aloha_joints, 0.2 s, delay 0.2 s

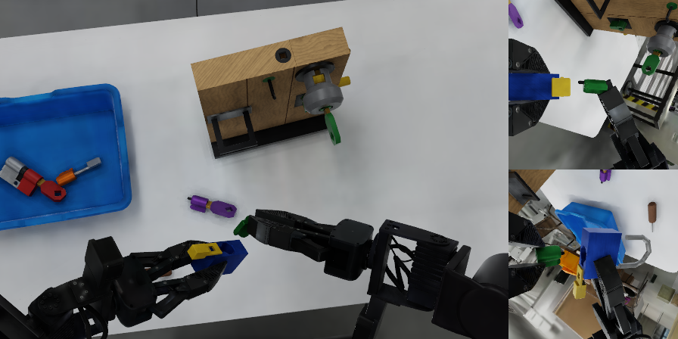R joints -47 -56 97 -112 78 12 -7, 355 16 267, 41 86 -29, -38 45 81, 20. L joints -11 65 -56 -108 50 0 -24, 313 91 216, 25 -86 -45, -86 -41 31, 28. Camera 233 38 1178, 22 -2 -98, -11 -99 0
[-0.191, 1.138, -0.975, -1.883, 0.881, -0.001, -0.425, 0.27, -0.816, -0.983, 1.699, -1.954, 1.360, 0.201, -0.125, 0.19]

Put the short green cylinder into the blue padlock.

[-0.194, 1.138, -0.974, -1.888, 0.884, -0.001, -0.425, 0.00, -0.796, -0.953, 1.708, -1.939, 1.421, 0.250, -0.126, 0.00]
